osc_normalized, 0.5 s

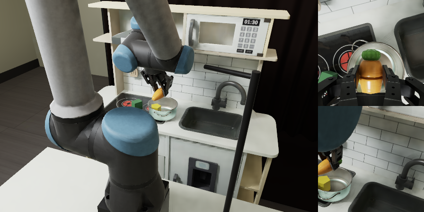R 418 86 109, 33 -8 -94, -26 -97 -1, 35. Camera -379 -203 520, 82 30 -49, 35 -94 1

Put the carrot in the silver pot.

[0.001, -0.059, -0.009, -0.013, 0.005, -0.044, 1.00]
